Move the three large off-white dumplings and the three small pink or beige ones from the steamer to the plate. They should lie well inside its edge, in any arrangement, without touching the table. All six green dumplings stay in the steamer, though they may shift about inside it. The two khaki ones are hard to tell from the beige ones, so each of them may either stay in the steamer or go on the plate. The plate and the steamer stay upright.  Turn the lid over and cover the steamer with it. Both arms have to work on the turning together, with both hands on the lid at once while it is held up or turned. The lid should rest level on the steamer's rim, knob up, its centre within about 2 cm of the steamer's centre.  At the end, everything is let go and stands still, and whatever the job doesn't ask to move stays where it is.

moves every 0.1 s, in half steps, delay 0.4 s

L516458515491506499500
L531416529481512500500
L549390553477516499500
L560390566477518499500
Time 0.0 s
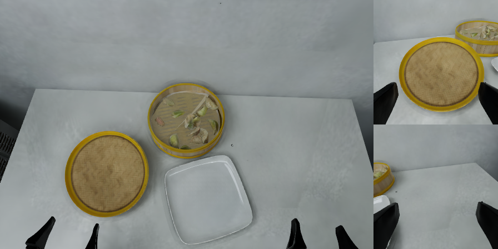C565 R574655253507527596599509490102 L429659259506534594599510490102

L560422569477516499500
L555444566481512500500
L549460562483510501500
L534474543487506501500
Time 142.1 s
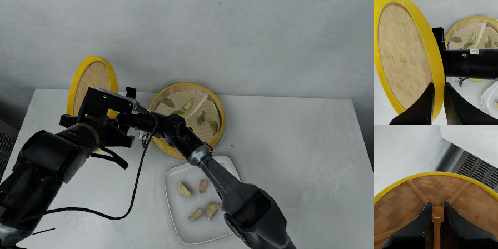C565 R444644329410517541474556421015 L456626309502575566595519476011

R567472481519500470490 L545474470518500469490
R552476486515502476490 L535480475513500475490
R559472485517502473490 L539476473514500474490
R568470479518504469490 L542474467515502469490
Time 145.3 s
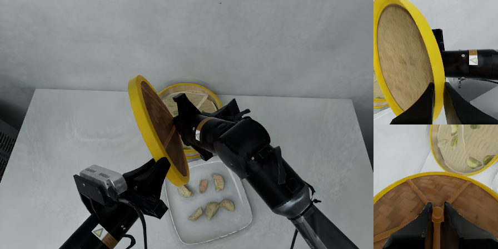C565 R493620306455571553538570439015 L488605281553523581574440469011

R501494503 L498502503
R501494503
R501494503
R501496503
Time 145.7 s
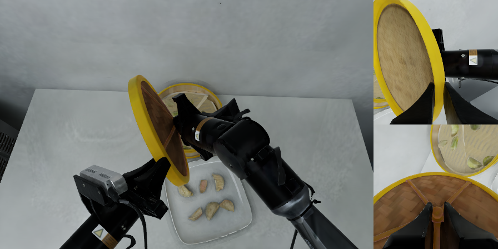C565 R493620306455571554539570440015 L489605281553523582574440469011

R499496502
hold
hold
hold
L500502500501500498531
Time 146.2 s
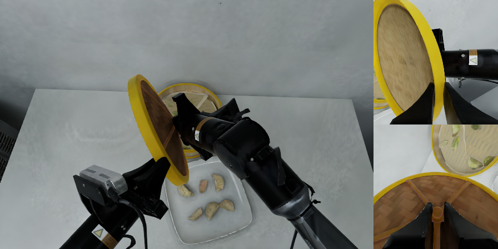C565 R493620307455571554539570440015 L488604281553523582574441469011

L500502500500500500531
L500504500498500499522
L501506498
L501506498
L501506498
L501506498
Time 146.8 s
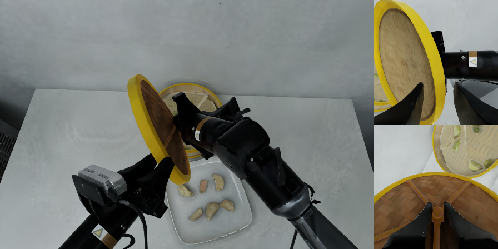C565 R494620307455571555541571442015 L488604282552522583575442468040

L492502486
L483500475
R507508523506498490490 L479498470
R514518545513496475490 L479500470
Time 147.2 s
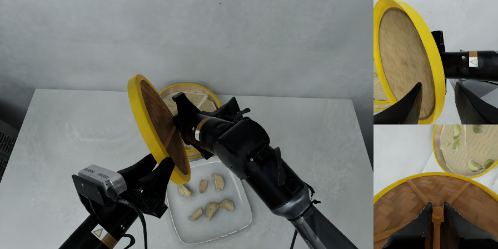C565 R494620307455571555540571442015 L488604282552523582575441469040

R519526560518494464490 L462522485496494514500
R526532564521494459490 L444542502493488526500
R523524550517496466490 L450544508493490526500
R522522547517496466490 L445552505488492530500
